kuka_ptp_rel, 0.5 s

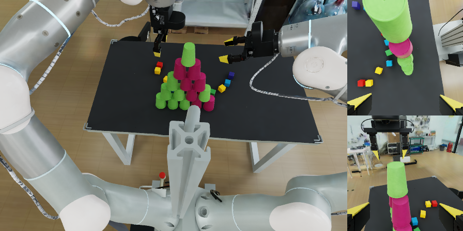R joints 45 -7 -9 122 11 59 -52, 524 -106 413, 21 89 -40, 97 -24 -2, 81. L joints -39 -35 10 69 35 -12 71, 541 139 409, -2 0 -100, -98 18 2, 84. Camera -90 49 962, 50 3 -86, 6 -100 0

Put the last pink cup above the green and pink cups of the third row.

R: PTP_REL {A1 0.05, A2 -0.07, A3 0.04, A4 -0.05, A5 -0.03, A6 -0.04, A7 0.00}
L: GRIP(84.6)
